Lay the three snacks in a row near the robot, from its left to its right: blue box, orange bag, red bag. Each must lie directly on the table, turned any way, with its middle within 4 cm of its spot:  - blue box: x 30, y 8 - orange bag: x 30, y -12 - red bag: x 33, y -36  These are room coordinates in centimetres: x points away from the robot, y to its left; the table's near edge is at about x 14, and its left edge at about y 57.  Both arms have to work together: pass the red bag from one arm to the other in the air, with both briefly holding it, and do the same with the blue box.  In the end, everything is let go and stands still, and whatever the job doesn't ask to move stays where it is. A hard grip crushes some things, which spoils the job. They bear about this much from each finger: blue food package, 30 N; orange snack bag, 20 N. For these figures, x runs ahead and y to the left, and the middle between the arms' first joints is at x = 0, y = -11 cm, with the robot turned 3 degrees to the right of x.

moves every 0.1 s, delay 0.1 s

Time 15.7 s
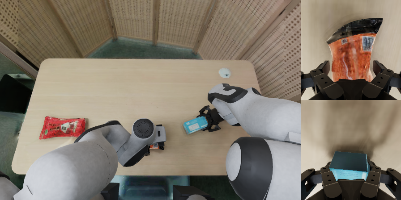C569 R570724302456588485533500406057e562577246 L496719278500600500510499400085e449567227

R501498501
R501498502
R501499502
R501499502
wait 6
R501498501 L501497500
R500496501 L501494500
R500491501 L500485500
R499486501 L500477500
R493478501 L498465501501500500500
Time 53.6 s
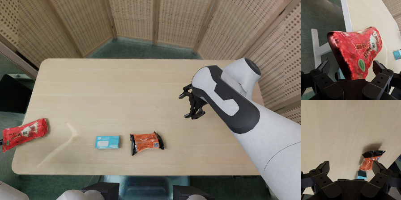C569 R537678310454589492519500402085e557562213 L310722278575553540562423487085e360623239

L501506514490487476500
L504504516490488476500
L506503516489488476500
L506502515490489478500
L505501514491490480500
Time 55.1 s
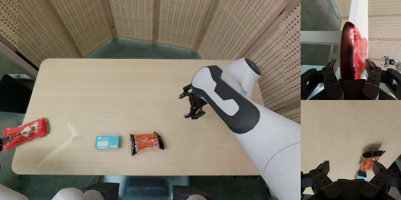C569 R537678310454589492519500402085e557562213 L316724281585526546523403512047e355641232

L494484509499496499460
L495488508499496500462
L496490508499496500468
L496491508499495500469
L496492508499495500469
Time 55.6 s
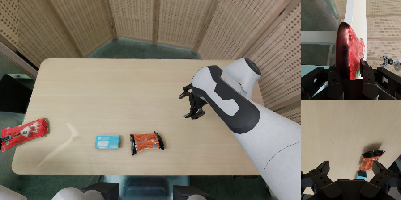C569 R537678310454589492519500402085e557562213 L316722281585525545522403512031e355640232

L496492508499495500490
L496492508499496500490
L496492508499496500490
L496492508499496500490
L496492508499496500490
L496492508499496500490
L496492508499496500490
L496494507499496500490
L498496506500497500490
L499498504
L499499504
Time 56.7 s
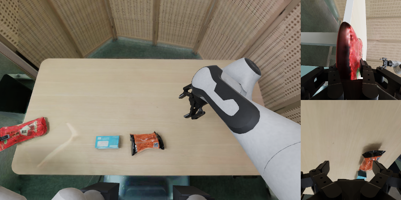C569 R537678310454589492519500402085e557562213 L315720282584526547522403513029e355638232

L499499504
L499499504
L499499504
L499499504
L499499503
L499499502
hold
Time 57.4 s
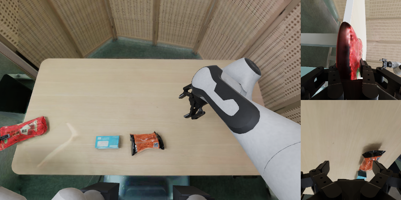C569 R537678310454589492519500402085e557562213 L315720283584525548522403513029e355638232

hold
hold
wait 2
R499500500499501500500 L500497500
R499500500497502501500 L500494500
R497500500494504502500 L501488500
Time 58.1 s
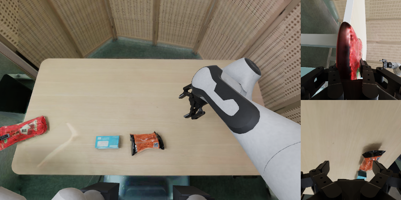C569 R537678310454589491518500402085e557562214 L315720283584526549522403513029e355637232

R495500500492505504500 L501481500
R493500500488507506500 L506471500
R492500500484509507500 L510463501
R492500501482511508500 L518456502
R493500502481512508500 L525452502
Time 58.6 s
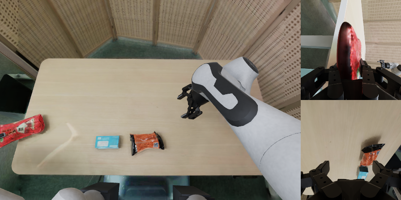C569 R533679310449585485508488401085e557563218 L315711284583525550522403512029e356630232

R495499502484510508500 L526458500498503499490
R496499502484509508500 L531460498498503499490
R496498502484509508500 L535462497498503500490
R496497502484509508500 L536464497498503500490
R496497502484510508500 L541466498499503501490
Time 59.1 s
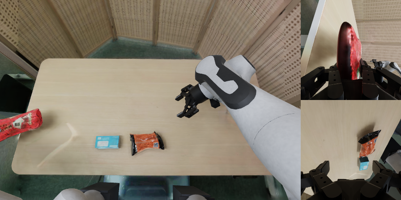C569 R530680310440576477497469405085e557566225 L323696287584523550520403512028e362614235

R495497502484510508500 L544468499499504501490
R495497502485510507500 L545471499499504501490
R495497502484510508500 L548476499500504502490
R495497502484510508500 L549481499501504502490
R496497502484509508500 L548484498501504502490
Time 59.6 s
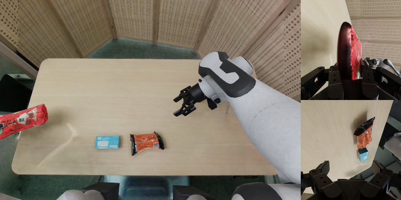C569 R527680311431567473488452413085e557568231 L337685290585522547518403513028e371599237

R496497502484509508500 L550489498501504502490
R496496502485510508500 L551493498501504502490
R496496502485510508500 L552495498502504503490
R498495502489507507500 L538497496502504503490
R499495502489507507500 L538498497502504503490
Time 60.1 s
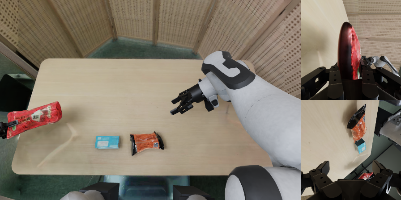C569 R524681311422556471481436426085e557571237 L356683293587521545517402513027e381588238

R498494502488507507500 L539499498502504503490
R497494502486508508500 L544499499502504502474
R498495502489506507500 L535499498502504502475
R498495502489507507500 L537498500502504502475
R498495502488508507500 L538498501503504503490
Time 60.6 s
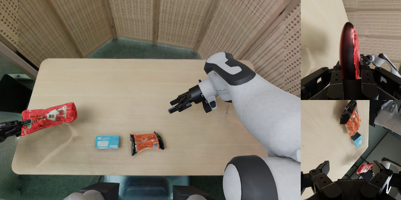C569 R522681311417548472479426436085e558573240 L369683294588520543516402513025e387583238

R497494502486509508500 L542498503503504503490
R499494501489507507500 L533498502503503503490
R499495501489507507500 L534497503504503502490
R498494502488507507500 L535497505504503502490
R496494502487509508500 L540498507504502501490
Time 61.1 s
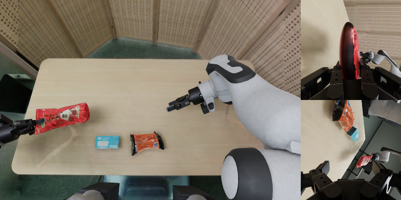C569 R519682312411539475477416451085e559575243 L386684296590520539516402512025e394578237

R498494501490507507500 L530498506504502502490
R498495500490507507500 L532498507504502502490
R497494499488508508500 L534497507504502502490
R496494499487509509500 L539497509505502501490
R497494498490507507500 L530497507505501501490
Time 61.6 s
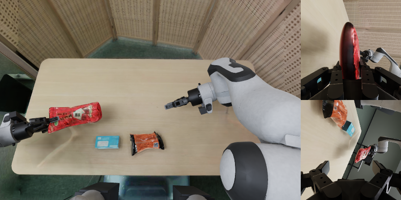C569 R517682313407531479478409464085e559576245 L399684298591519537515402512025e399575236

R497494498489507507500 L532497508505501501490
R496493498488508508500 L533497508505501502490
R495492499487509509500 L538497510505502502490
R497493498490507508500 L529497508504502502490
R498494498491507507500 L531497509505502501490
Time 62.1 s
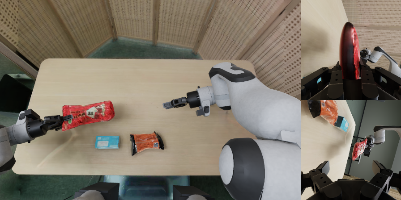C569 R515683313404523484481404479085e559577247 L414684300592517535514402511025e404573235

R498493499491507507500 L532497510505502501490
R497492499490508508500 L537497511505502501490
R498492499492506507500 L529498509505501501490
R498492498493506507500 L531497510505502501490
R499492499493505506500 L533497511505501501490
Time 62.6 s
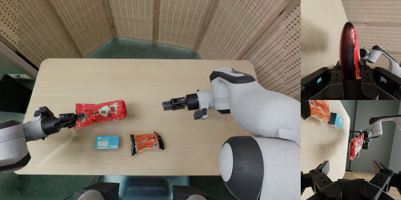C569 R514683313402517489484402491085e560578248 L428685302593516533513401510025e409571235

R499492499493505506500 L538497513505502501490
R500492499495504506500 L529497511505502501490
R500492499496504506500 L529497511505502501490
R501492499497503505500 L526497511506501501490
R501491499498503505500 L526496512506501501490
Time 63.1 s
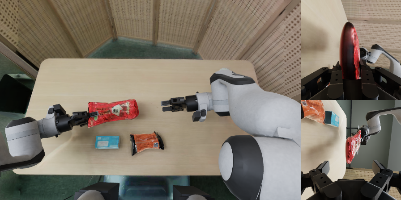C569 R513683314401514493486401498085e560578248 L441685304594515531513401510025e413570236

R501491499499502504500 L521496510506501501490
R501491499499501504500 L518496510506501501490
R502491499500501504500 L514496510506501501490
R502491499500501504500 L511496510506501501490
R502491499500501504500 L509496510505501501490
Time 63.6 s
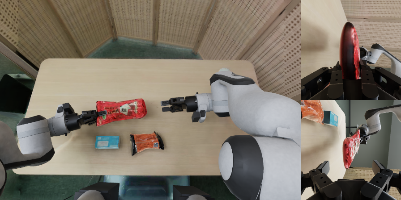C569 R513683314401514494486401499085e560578248 L450685305594515530512401509025e415570236

R502491499500501504500 L508496510505501501490
R502491499500501504500 L506496510505500501490
R502491499500501504500 L506495510505500501490
R502491499500501504500 L506495510505500501490
R502493499500501503500 L506495510506501501490
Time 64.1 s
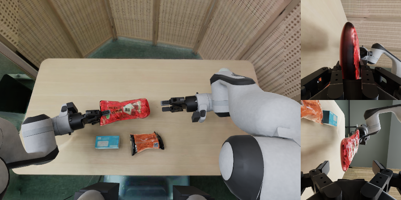C569 R513682314401512494488401500085e560578248 L453685306594515529512401510025e416570237

R502495499 L503495510506501501490
R501497499 L501495509506500501490
R500498499 L499496509505500501490
R499498499 L498496509505500501490
R499498499 L498495509505500501490
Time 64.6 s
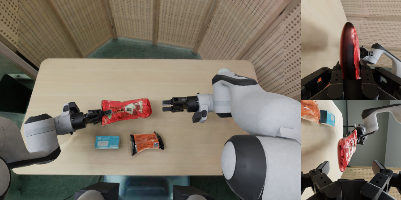C569 R513682313401510495490401500085e561578248 L454685306594515529513401509025e417569237

R499498499 L498495509505500501490
L498495509506500501490
L498495509505500501490
L498495509505500500490
L498495509505500500490
L498495509505500500490
L498495509505500500490
L498495509505500500490
L498495508505501500490
L498496507504501500490
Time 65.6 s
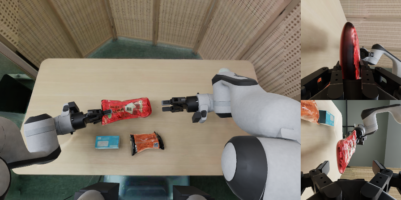C569 R513681313401510495490401500085e561578248 L454685307594515530513401507025e417569236

L498497505
L498498503
L498498502
L498498502
L498498502
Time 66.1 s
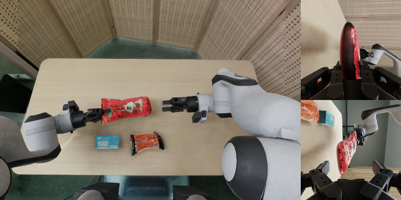C569 R513681313401510495490401500085e561578248 L454685308594515530514401505025e417569237

L499498502
L499498501
L499498501
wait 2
R497503502
R494505503
R485509505
R476514508
R467519509
R461522510 L500502500
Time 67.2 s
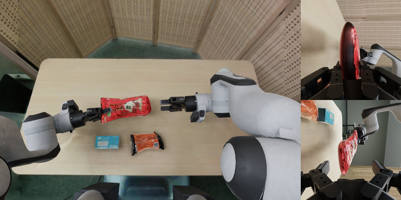C569 R509682315401510496490401499085e560579248 L454684308594514530513401504025e417569237

R469519508 L500502499
R471517508 L500502499
R475514509 L500502499
R480512509 L500502499
R480510507 L500502499
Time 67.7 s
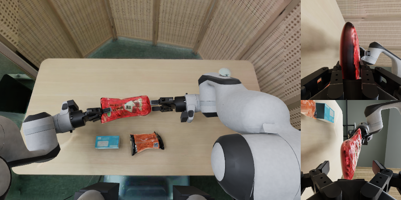C569 R499686315401510496490401500085e557580251 L454684308594514530513401504025e417570237

R481509506 L500502500
R481509505
R484508505
R485508505
R486508505
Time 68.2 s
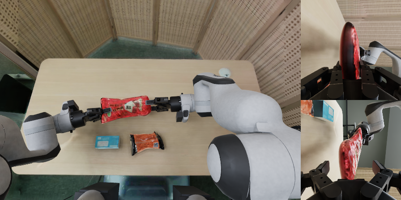C569 R494687316401510496490401500085e555581251 L454684308594513530513401505025e417570237

R486508505
R487508504
R487508504
R488508504
R490508504500499500460
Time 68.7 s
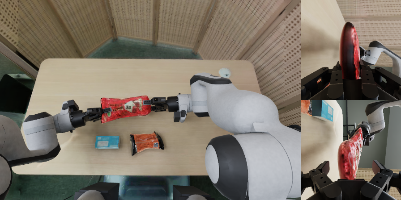C569 R492687316401510496490401500085e554581251 L454684308594513530513401504025e417570237

R492507505500499500460
R494507505500499500460
R494507505500499500460
R494507505500499500460
R494507505500499500460
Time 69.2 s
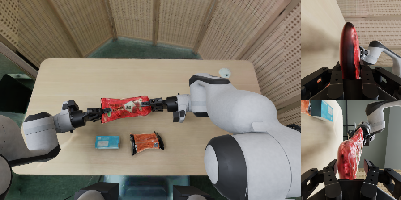C569 R491687315401510495490401500042e554581252 L454684308594514530513401504025e417570237

R494507505500499500460
R494504504500499500468
R495503503500499500474 L502501498
R496503502500499500475 L503500498
R497502502500499500475 L504500498
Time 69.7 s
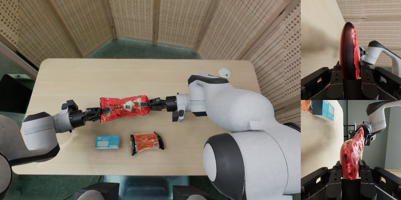C569 R490688316401510495490401500026e553582253 L453684309594513530513401504025e417570238

R497502502 L504500498
R497502501 L504499497
R497502501 L504499497
R498502501 L504499497
R498502501 L504499497
R498502501 L505499497
R498502501 L504499497
R498502501 L504499497
R498502501 L504499497
R498502500 L504499497
R498502500 L504499497
R498502500 L504499497
R498502500 L504499497
R498502500 L504499497
R498502500 L504499497
R498502500 L504499497
R498502500 L504499497
R498502500 L504499497
R498502500 L504499497
R498502500 L504499497
R498502500 L504499497
R498501500 L504499497
R498501499 L504499497500501501540
R498501499 L504499497500501501540
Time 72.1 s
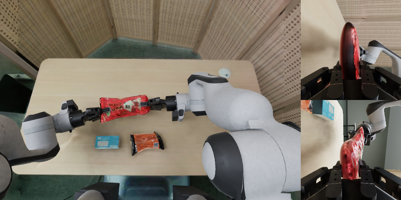C569 R490688317401510495490400499026e553583253 L453684309594513530513401504025e417570238

R498501499 L504499497500501501540
L501500499500499501540
R500497500 L496500500500498501540
R502495500 L494501501499498501535
R502494500 L493501502499497501527
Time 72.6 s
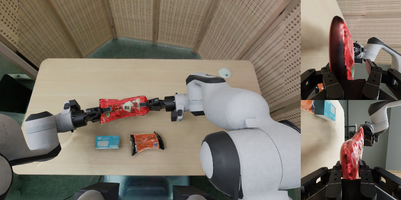C569 R489690317401511494489401499026e553583254 L456684308595513528512401504070e417570237

R502495500 L493502502499497501519
R502495499 L493502502499497501510
R502495499 L493502502
R502495499 L493502502
R502495499 L493502502
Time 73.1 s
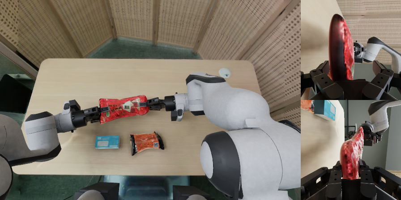C569 R489690317401511494489401499026e553583254 L455684307595513528512401504084e417570237

R502495499 L493502503
R502495499 L494502503
R502495499 L495502503
R502495499 L497502503
R502495499 L497502503
R502496499 L497502503
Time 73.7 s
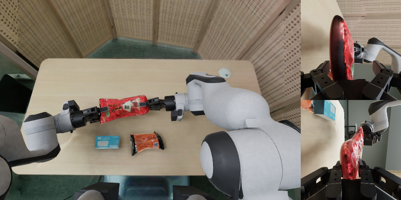C569 R489690317401511494489401499026e553583254 L455684307595513529513401504084e417570237

R502496498 L497502503
R501497498 L497502503
R501498497 L497502502
R500499497 L497501502
R500499496 L497500502
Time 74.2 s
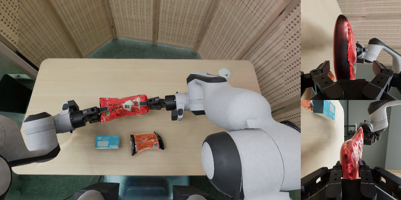C569 R489689318401511495489401499026e553583254 L454684308595514529513401504084e417570237

R500499496 L491498499
R500499496 L485497497
R502499496 L474494493
R504499495 L466491488
R515499491 L459487484
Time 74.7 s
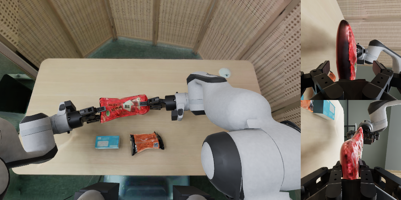C569 R490689317401510495490401499026e554583253 L447684306594516532515401505084e416569235

R526499488 L456484483
R538500483 L461484485500502498500
R546501480 L468486489500503498500
R548501478500500499490 L475488491500503497500
R547503477 L483491493499504497500
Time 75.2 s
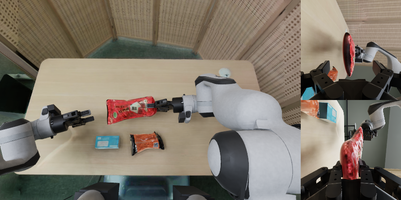C569 R502689314401510495490401500026e557582253 L434680302593516533515401504084e413568231

R546503476501500498490 L488494495499504498500
R545504476501500498490 L490495495499504498500
R533503480 L493496496499503498500
R533504481501500499490 L495496497499503497500
R534505480501500498490 L496496497499503497500
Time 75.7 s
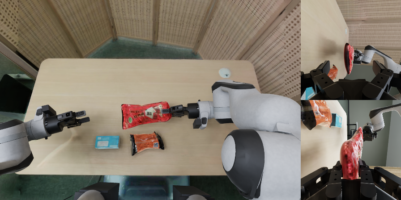C569 R518691308401512498488401500026e563581251 L431679301593516532515401505084e412568231

R539507479 L497497497499503498500
R533505482500500498490 L497497498500503498500
R535505482500500498490 L497497498500503498500
R537506481500500498490 L497497498500503498500
R541507479501500498490 L497497498500503498500
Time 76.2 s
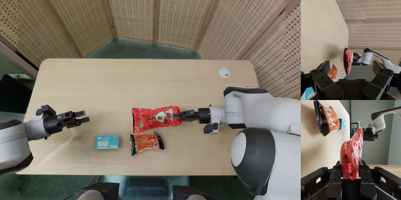C569 R531693303401515499485401501026e568581250 L431679301593516532515401505084e412568230

R533506482 L497497497499503498500
R535507482501500498490 L497499498499502498500
R536508481500500498490 L498500499
R540510480
R533509483500500499490
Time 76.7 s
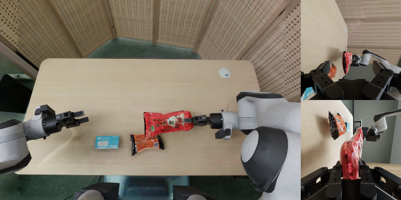C569 R545695297402518502482402501026e573581248 L430678301594515531514401504084e412568230

R536510483
R538512483500499498490
R542514481500499498490 L499502500
R535513485 L499502500
R537514486500499499490 L499502501
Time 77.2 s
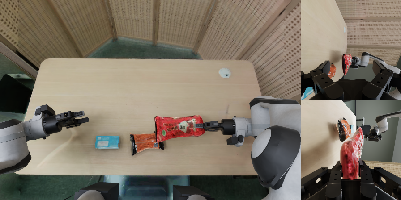C569 R559697292402520505480402501025e578581247 L430678300594514530513401505084e412568231

R539516485500499498490
R536517486
R533521487499498497490
R527524489499497497490
R518521491499497498490
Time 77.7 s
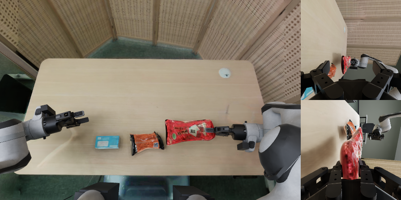C569 R571701288403524508476403502025e582584248 L430678301594514530513401505084e411569231

R511524494499496497490
R507525495499496496490
R505526496499496496490
R504522497499496496490
R503521497499496496490
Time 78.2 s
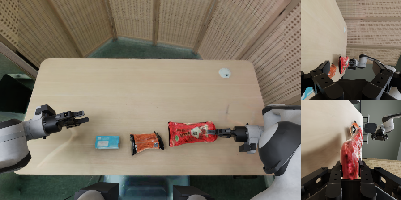C569 R573706286404526508474403502025e584586250 L430678301594514530513401505084e411569232

R502521498500497496490
R501521499500497495490
R501521499500497496490
R500521499499497496490
R500520499499497496490
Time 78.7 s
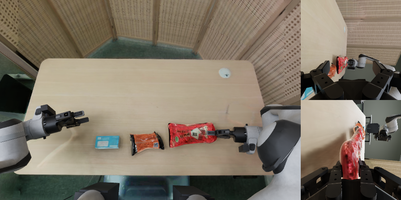C569 R574709286404528507472404502025e584587251 L430678301594514530513401505084e411569232

R500518500500497497490
R500515500500497497490
R500513501500497498490
R501513501500498498490
R501512501500498498490
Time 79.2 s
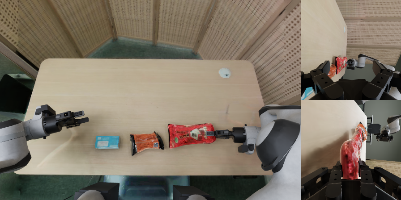C569 R573710286404529507471404502025e584588252 L430678301594514530513401505084e411569232

R501512501500498498490
R501512501500498498490
R501512501500498498490
R501512501500498498490
R500511501500498498490
R500508500
R500505500
hold
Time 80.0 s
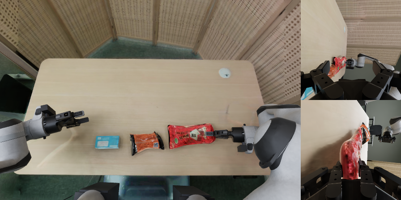C569 R574713286405530505470405502025e584589253 L430678301594514530513401505084e411569232

hold
hold
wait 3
R500500500499500498523
R500501500499500496523
R500502500499500493523
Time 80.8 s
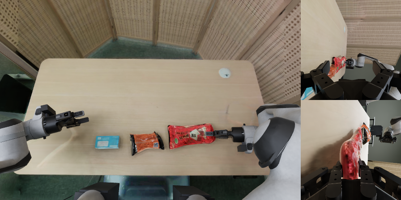C569 R574714286405531505469405501034e584590253 L430678301594514530513401505084e411569232

R500503500499500491515
R500502499499500489506
R501500497499501488500
R505498496498502489500
R508496495498502491500
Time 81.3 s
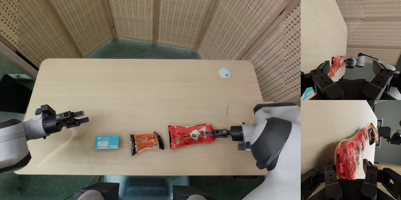C569 R575717287409542504458409500048e582588253 L430678301594514530513401505084e411569232

R514495495498502493500
R519495494498502495500
R523496493497501497500
R526496493497501498500
R527494494
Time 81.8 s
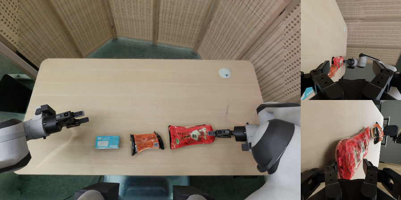C569 R580717287412546505454411500048e581586251 L430678301594514530513401505084e411569232

R528493495
R527487494
R526482494497500501500
R524473494497499501537
R522465495497499500537
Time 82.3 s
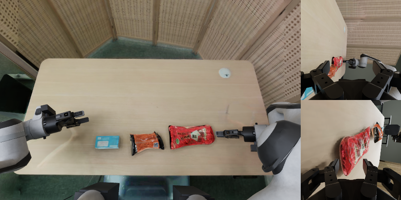C569 R590712286412547506453412500057e584585249 L430678301594514530513401505084e411569232

R518461495497500500533
R515459496497500500524
R510466495497501500515
R507473494497501500506
R504483493
